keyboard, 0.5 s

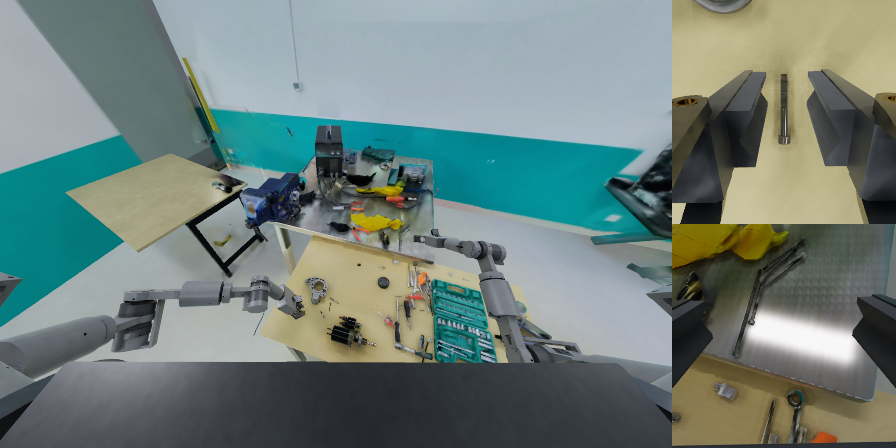R 445 736 638, 0 67 74, 100 2 -1, 74. L -173 921 345, 26 96 9, 33 0 -94, 24. Base. Camera 959, -1 71 71, 100 1 0

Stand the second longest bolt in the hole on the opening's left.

L> a8 r2 s4 i4 l13 z2
